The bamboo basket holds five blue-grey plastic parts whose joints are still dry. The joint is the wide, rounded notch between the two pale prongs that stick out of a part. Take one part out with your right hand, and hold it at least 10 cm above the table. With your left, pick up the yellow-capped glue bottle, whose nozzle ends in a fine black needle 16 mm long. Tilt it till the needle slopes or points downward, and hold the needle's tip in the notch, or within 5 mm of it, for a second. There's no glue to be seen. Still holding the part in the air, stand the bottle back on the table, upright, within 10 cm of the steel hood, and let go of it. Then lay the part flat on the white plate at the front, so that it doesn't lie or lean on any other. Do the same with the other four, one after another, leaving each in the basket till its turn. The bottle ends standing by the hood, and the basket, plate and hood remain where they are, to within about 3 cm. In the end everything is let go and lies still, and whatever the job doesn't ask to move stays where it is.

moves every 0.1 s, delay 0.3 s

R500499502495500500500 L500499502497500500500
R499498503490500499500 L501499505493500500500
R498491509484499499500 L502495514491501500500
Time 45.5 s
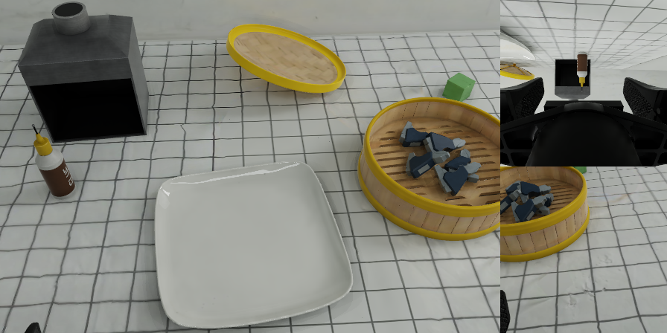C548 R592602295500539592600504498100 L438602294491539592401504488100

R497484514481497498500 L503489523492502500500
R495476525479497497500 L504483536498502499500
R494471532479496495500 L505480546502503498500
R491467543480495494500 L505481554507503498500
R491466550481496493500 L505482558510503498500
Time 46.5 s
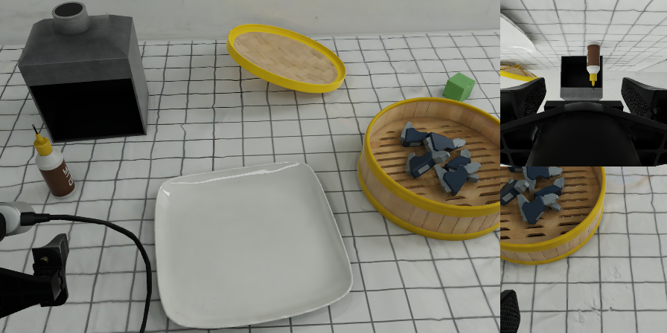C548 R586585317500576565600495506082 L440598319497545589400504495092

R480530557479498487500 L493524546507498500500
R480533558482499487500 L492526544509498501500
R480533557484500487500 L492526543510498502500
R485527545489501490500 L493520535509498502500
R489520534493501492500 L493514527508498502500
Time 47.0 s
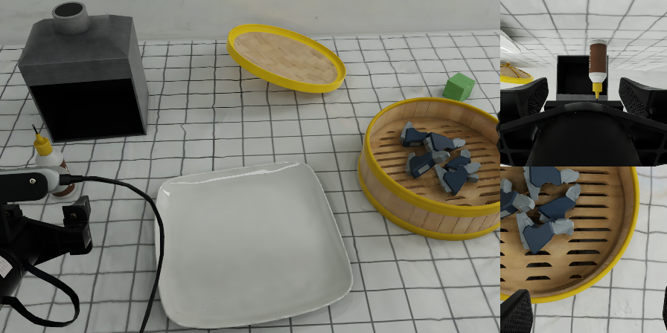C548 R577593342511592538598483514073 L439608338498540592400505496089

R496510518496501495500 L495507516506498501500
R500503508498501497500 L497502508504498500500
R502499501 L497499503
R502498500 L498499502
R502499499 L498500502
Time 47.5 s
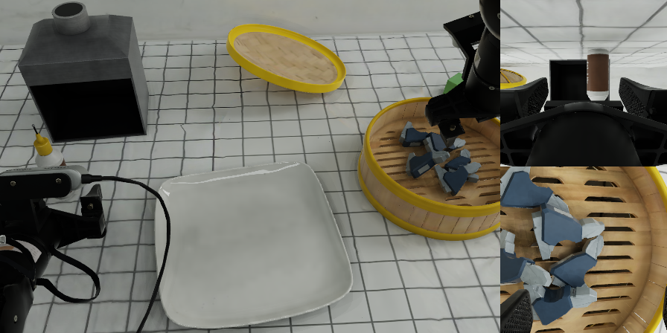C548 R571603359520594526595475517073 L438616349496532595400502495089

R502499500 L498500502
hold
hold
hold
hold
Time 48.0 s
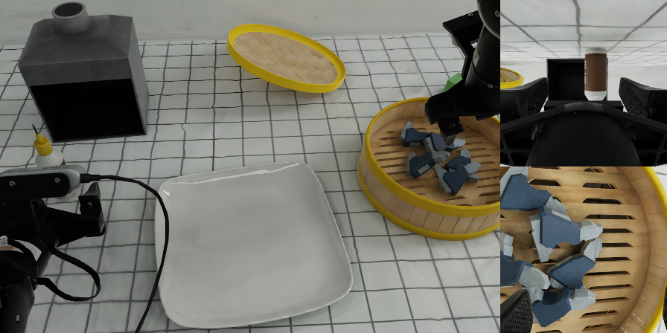C548 R571602359521594526595474517073 L437616349495531595400503494089

hold
R498500499498492500481
R496499499495484499481
R493499499491470500490
R489498498489462501500
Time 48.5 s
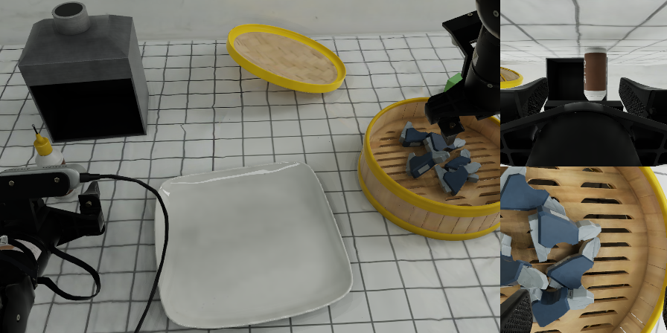C548 R571602359521594526595474517069 L437615350495530595400503493089

R489499497489456502500
R489499497490454502500
R489499498492454503500
R489499498494455504500
R491499498496463504500
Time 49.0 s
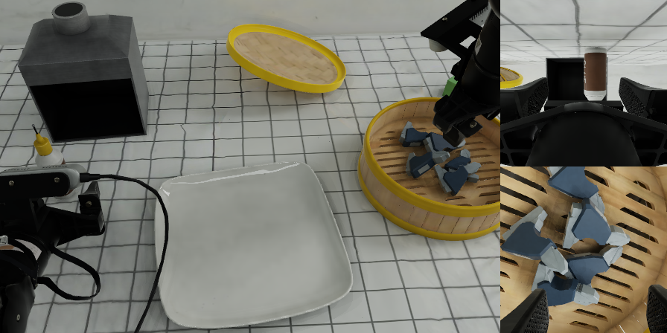C548 R568601359511597522578478559055 L437615350495530595400503493089

R493500498497471504500
R496500499498484503500
R498500500499493502500
hold
hold
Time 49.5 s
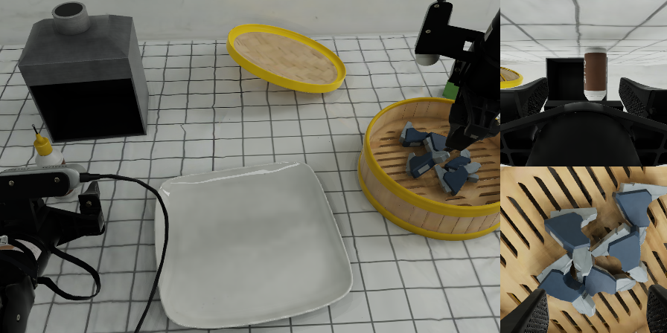C548 R566601359498599516537486592055 L437615350495530595400503493089

hold
R500509500497500502475 L493502507501498501500
R500518500495500501475 L485504515503497501500
R500524500494499500487 L485507523503497501493
R499525500494499500500 L487508527503497501493
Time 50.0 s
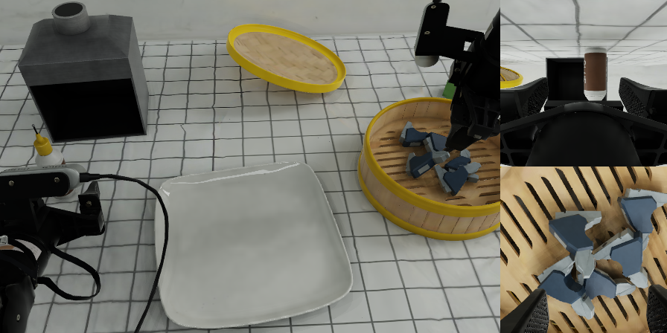C548 R566601359496599515534487593049 L437616350494530595400503493089

R499522501495499500500 L493509526
R499519502496500500500 L495509524
R499516502 L496506515
R499515502498500500500 L497504506
R500509502 L498504500
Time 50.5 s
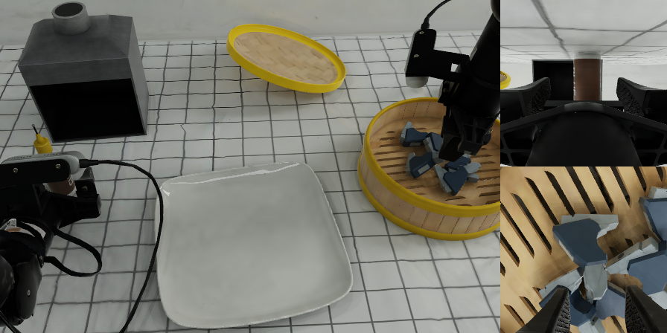C548 R566610359497600507534494594031 L433619359491527596401503490083

R499505502 L498504499
R499501502 L498503499
R499500503 L498503499
R499500503 L498502499
R499499503 L498501499
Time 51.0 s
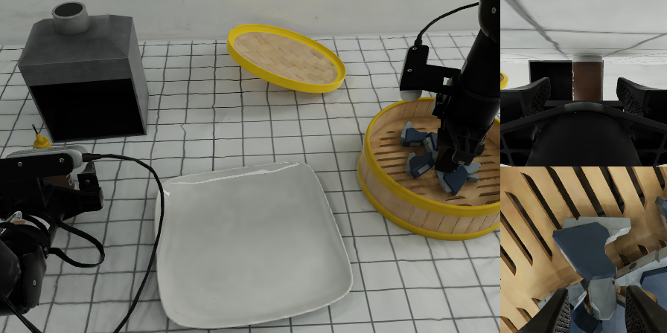C548 R566615359498600504534497594031 L432620362491526596401503490083

R499499502
hold
hold
hold
hold
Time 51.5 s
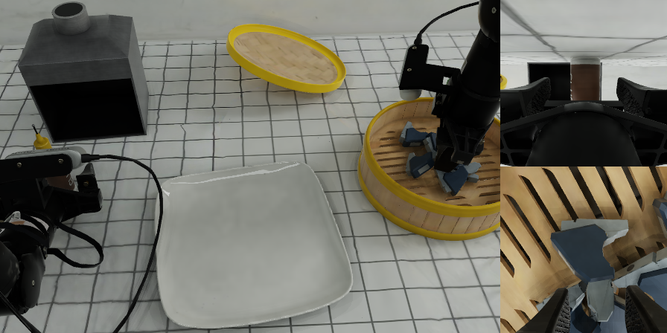C548 R565615359497600504534497594031 L432620362491527596401503490083

hold
R501500500500500500469
R501500500500500500469
R501500500500500500483
R500500500500500500485
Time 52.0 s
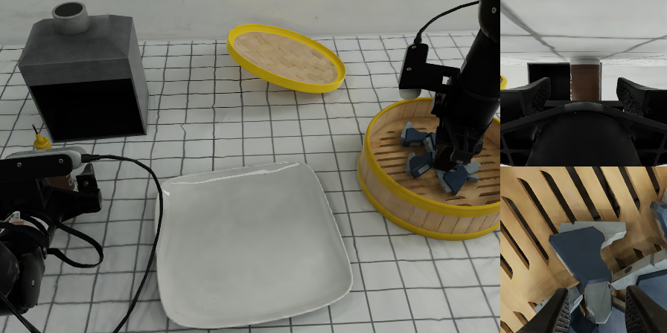C548 R565615360497600505534496594024 L432620362491527596401502490083

R500500500500500500485
R500500500500500500485
R500489499502500500490
R500477499505500501490
R496464499510495499490
R492456499514489497490
R485454500518479493490
R478453500521472489490
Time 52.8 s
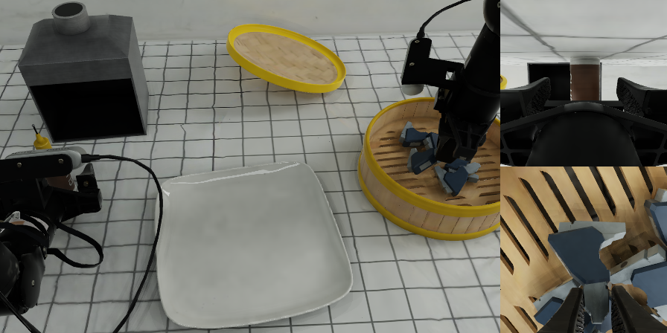C548 R565611360496600508533494594015 L432620362491527596401502490083

R480462500519473489490
R484469500516478491490
R492482500510487494490
R497491500505494496490
R499497500502498498490
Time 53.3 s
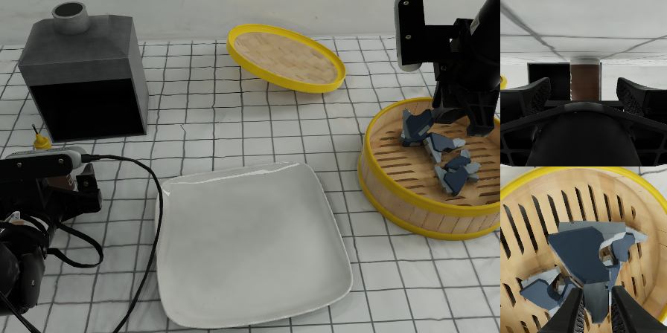C548 R559594360498595530505470595015 L432620362491527596401502490083

hold
hold
hold
R499498500
R499498500
hold
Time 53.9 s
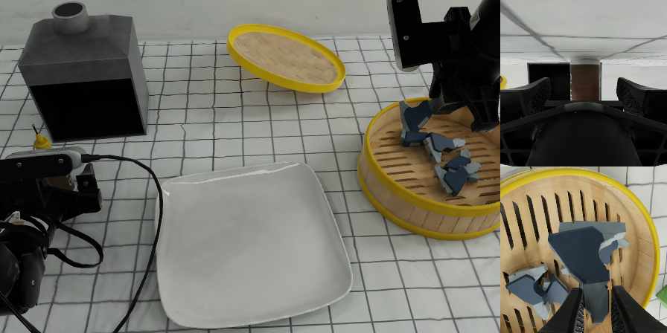C548 R558591360499593536496464593015 L432620362491527596401502490083

hold
hold
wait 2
R493498499502496499490 L500500500500500500460
R485497499504492497490 L500500500500500500460
R474495498507485495490 L500500500500500500460
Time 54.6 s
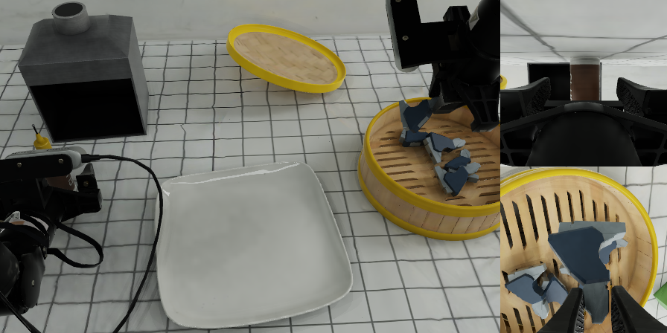C548 R558591360499593536496464593015 L432620362491527596401502490083

R466494497509480493490 L500500500500500500469
R459493496511476492490 L500500500500500500481
R455491496512474492490 L501500500500500500484
R453491496513473492490 L501487499500501501484
R452490497514473491490 L502475498500502502484
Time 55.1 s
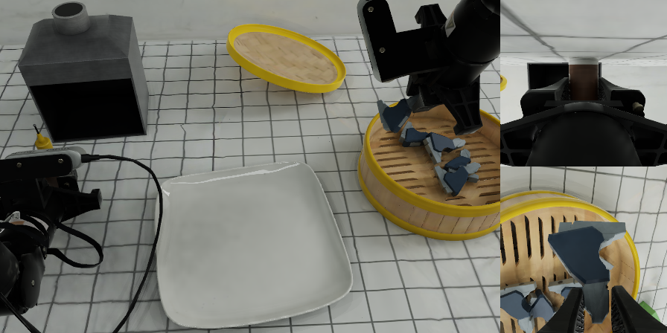C548 R549589359497590543480457588015 L432620362491527596401502490035

R452490497514474491490 L510463501503508513490
R452491497515474491490 L517455506506514524490
R452492497515475492490 L525453510509519535490
R451493498515475492490 L529453512511521541490
R451496497514476492490 L532452514513522543490
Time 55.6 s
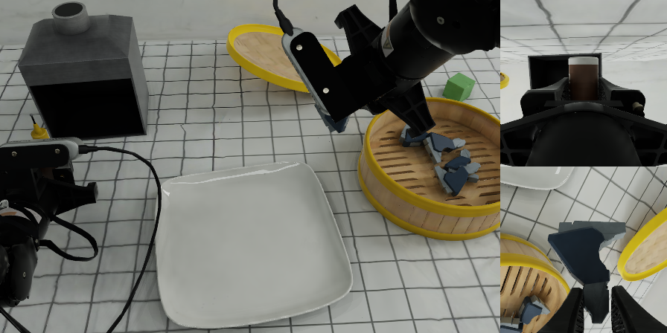C548 R529584357487582556446447565015 L432614361492527596400496493035

R451497498514476492490 L534450516515522544490
R455495499514479493490 L535450515516521544490
R459494500513482494490 L537452514517519545490
R469495500510487496490 L538454513518518545490
R476497501508490497490 L539455512519517545490
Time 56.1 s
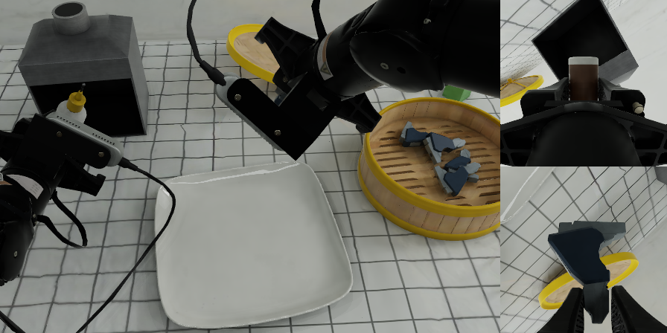C548 R509581355473571565424443531015 L443600364508516598419443516035

R486499502505494498490 L539456511521516544490
R492501503503497498490 L541456511522516543490
R496502503 L542457510524515543490
R497502503 L542457509525514543490
R498502503 L541459508526512541490
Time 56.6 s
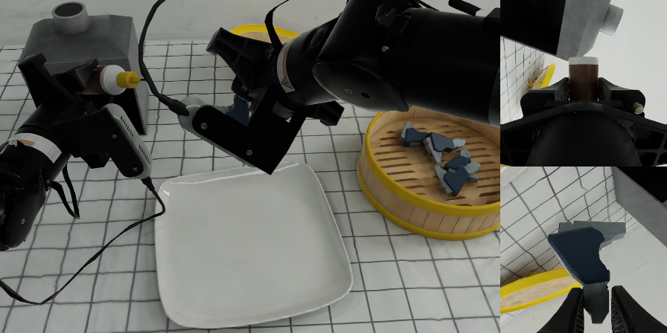C548 R499579354465564568419443512015 L456588368526507596473405514035

R498503502 L540460508526511539490
R499503502 L533466506522509531490
R499502501 L526473505517507524490
L517483503510504513490
L511489502506503506490
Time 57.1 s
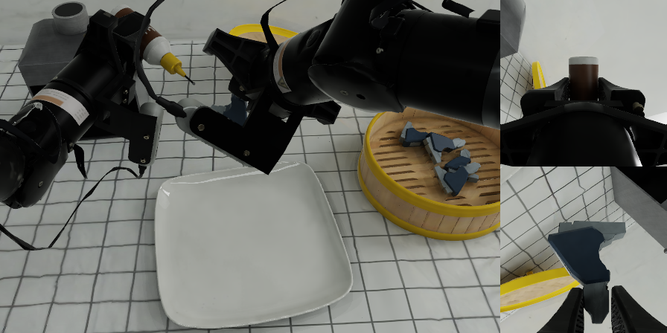C548 R499579354465564568418444511015 L469577373541499591531406485035

L507492501503502502490
L505493501503502500490
L505493501
L505493501
L504494501
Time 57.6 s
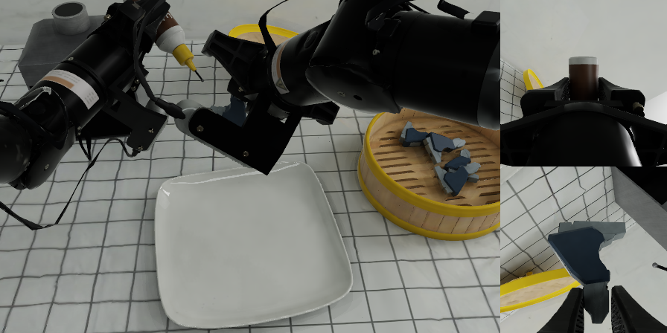C548 R498579354465564568418444510015 L473574374546498589545414475035

L504495500
L502497499
L501499499
hold
hold
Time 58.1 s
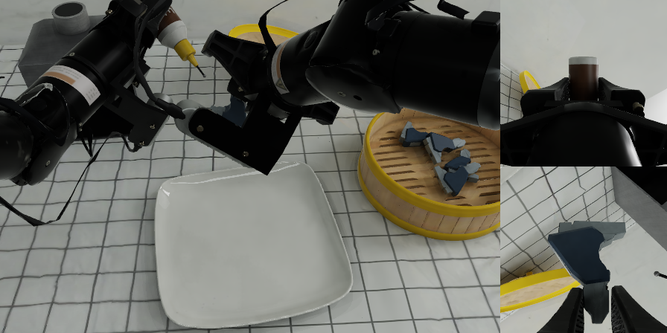C548 R498579354465564568418444510015 L474572374547496588545415472035

hold
hold
L505508496
L510515491
L512518489
L509517490
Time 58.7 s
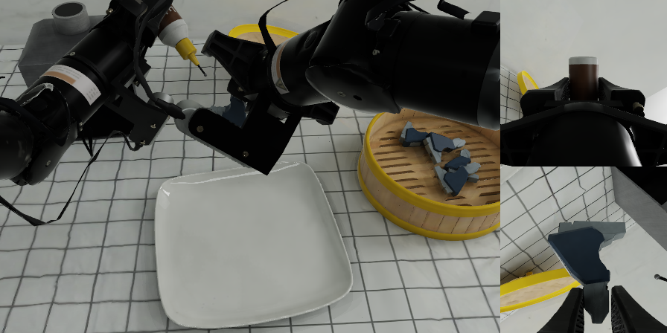C548 R498579354465564568418444510015 L474572374547495588544415471035

L507513492
L505510492
L503506494
L500504497
L498502499
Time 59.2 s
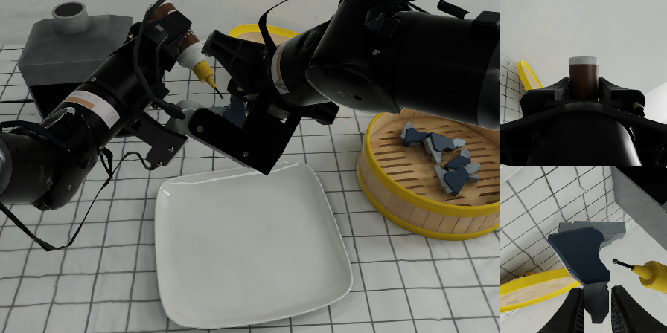C548 R498579354465564568418444510015 L479577370548495587544415471035

L498502499
L498502499
L498502500
L499502500
hold
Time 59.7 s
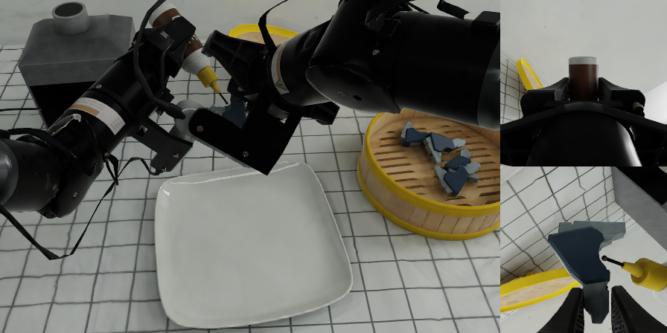C548 R498579354465564568418444510015 L480578370548495588544415471035

hold
hold
hold
hold
hold
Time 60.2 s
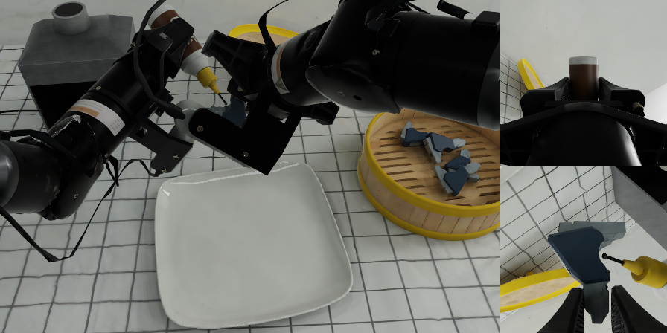C548 R498580354465564568418444510015 L479578370547495588544415471035

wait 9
L491494507499500499490
L483488514498499498490
L474495516490497487490
L468504515483494476490
L465516511477492465490
L463522509475490459490
R499501499496503504490 L461527507474488455490
R498503498493506508490 L460530507474486454490
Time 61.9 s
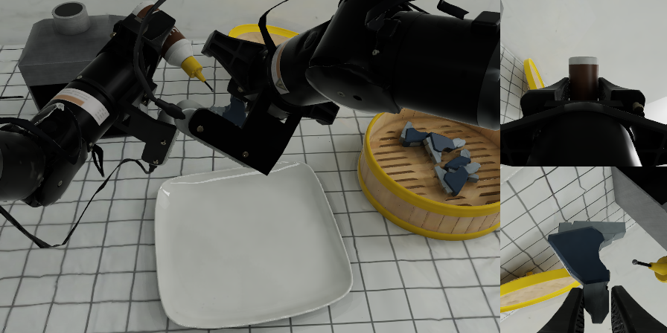C548 R498580354465564568418444510015 L474578373544498590531407483035

R497506496488511514490 L461531507476485453490
R497510495484516518490 L462532507477484453490
R496512495481520521490 L463533506479483452490
R496513494479522522490 L464533506480482452490
R496513494478523523490 L465534506482481452490
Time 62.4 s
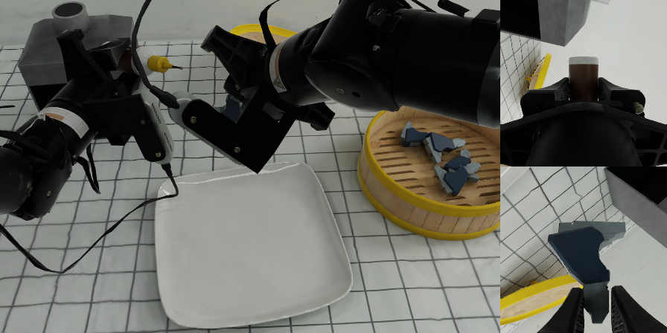C548 R497580353463565566424438519015 L462587374530507595473405515035

R496514493478524523490 L466535506484480451490
R495513493477524522490 L467536506485479451490
R495513493477524522490 L468536507487478451490
R495513493477524521490 L471532507490479457490
R495513493476525521490 L474527507492481462490
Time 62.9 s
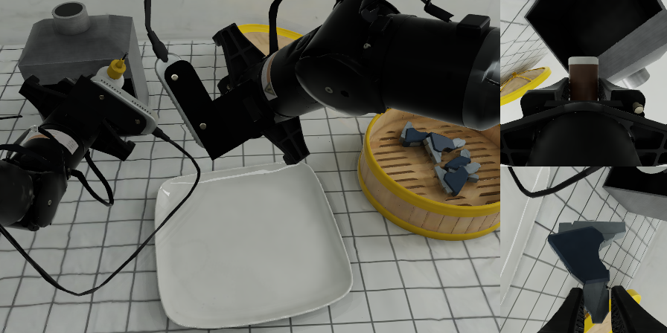C548 R495585350462571559455430555015 L451599377513518598417447521035

R496513494476526520490 L481521506495486474490
R496512494476526520490 L486518505498490483490
R497512494476526519490 L490517504500494491490
R496512495476526519490 L493516504501497495490
R496512495476526518490 L494514505502498498490
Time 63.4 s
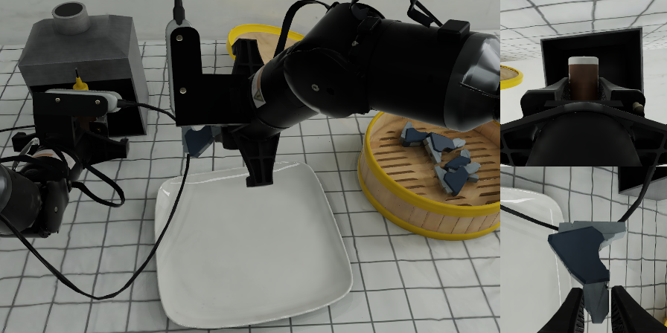C548 R493590346460577550495444583015 L441612378500528596400497501035

R496512495476526518490 L494512505503498499490
R497511495477524516490 L495505505503499499490
R497510496479523514490 L495499504503499499490
R499508497483518511490 L495499503
R499506498487514508490 L495499503
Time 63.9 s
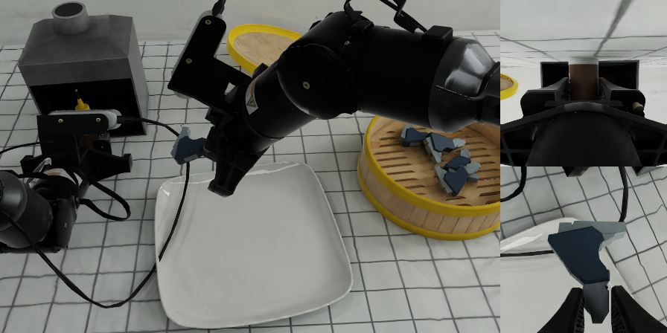C548 R490595343456581540536475590015 L440620379499529596400502498035

R501504499492508505490 L495499503
R502503500495505503490 L495499502
R502502501497502501490 L496499502500499500540
R503502502 L497499501500499500540
R503502502 L499500501500500500530
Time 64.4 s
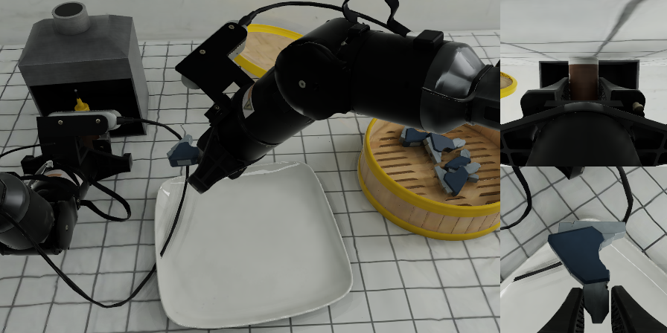C548 R489597341454582534555496583015 L440620379498528596400502498035

R503501502 L500501500500500500511
R502501501
hold
hold
hold
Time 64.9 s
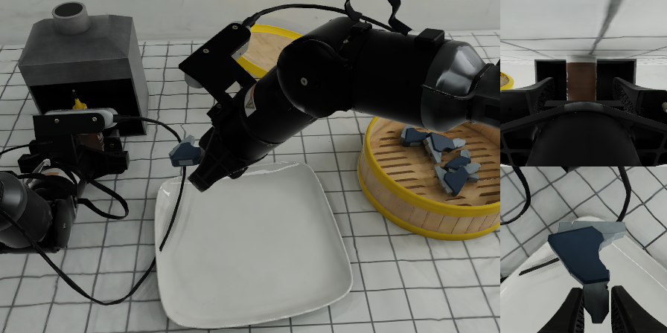C548 R489598341454582533557498582015 L439620380497527596400502497073

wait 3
R499514500500500499490
R498528501499500498490
R497548501499500496490
R496562500499500495490
R497558499500500496490
R498548500
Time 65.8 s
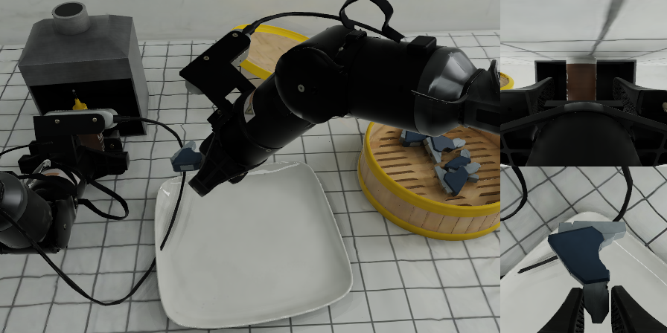C548 R489602341455583532557499582015 L439620380497527596400502497074

R497535499
R496528499
R497517498
R497509497
R497503497
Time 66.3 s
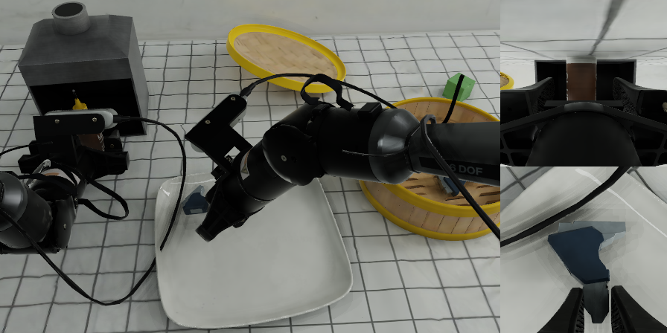C548 R490622342460586531558497582015 L439620380497527596400502497074

R497502497
R498502497
R498502497
R498501497
R499501498
